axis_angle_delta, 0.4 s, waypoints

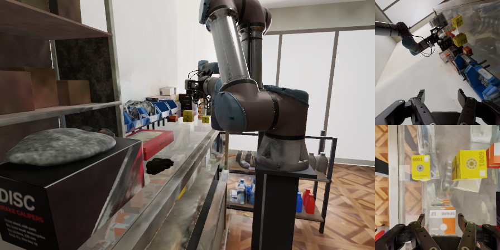R 432 -525 91, 0 -1 -100, 100 -2 0, 70. L 363 -13 264, 59 -80 8, 46 25 -85, 70. Camera 105 1018 264, 27 -94 -19, -96 -27 0

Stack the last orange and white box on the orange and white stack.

right position: 0.0 0.0 6.7; gripper: 7.1
left position: 0.0 0.0 0.0; gripper: 7.0
